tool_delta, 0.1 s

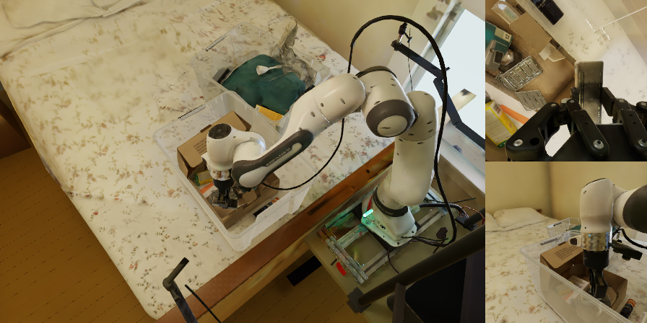R -61 1146 512, 1 98 -21, -13 -20 -97, 36. Camera 1262, 0 86 51, 100 0 0

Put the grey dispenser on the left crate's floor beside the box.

R526507496502505473464
